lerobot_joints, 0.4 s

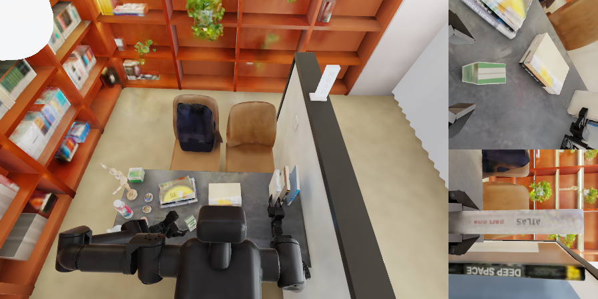R joints 5 -19 19 -53 -24 -46 -4, 453 -313 86, 100 -1 -1, -1 -100 0, 26. L joints -38 91 -98 -132 47 3 10, 245 224 148, 47 -53 -71, -75 -66 0, 81. Camera -115 -14 1406, 57 2 -82, 4 -100 1
{"right_j1.pos": 4.5, "right_j2.pos": -18.8, "right_j3.pos": 18.9, "right_j4.pos": -53.5, "right_j5.pos": -23.8, "right_j6.pos": -46.1, "right_j7.pos": -4.1, "right_grip.pos": 24, "left_j1.pos": -37.7, "left_j2.pos": 91.2, "left_j3.pos": -98.3, "left_j4.pos": -132.4, "left_j5.pos": 47.2, "left_j6.pos": 2.9, "left_j7.pos": 10.5, "left_grip.pos": 76}

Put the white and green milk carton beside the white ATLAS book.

{"right_j1.pos": 3.4, "right_j2.pos": -18.0, "right_j3.pos": 18.8, "right_j4.pos": -51.1, "right_j5.pos": -23.8, "right_j6.pos": -46.7, "right_j7.pos": -3.9, "right_grip.pos": 0, "left_j1.pos": -37.7, "left_j2.pos": 91.2, "left_j3.pos": -98.3, "left_j4.pos": -132.4, "left_j5.pos": 47.2, "left_j6.pos": 2.9, "left_j7.pos": 10.5, "left_grip.pos": 76}
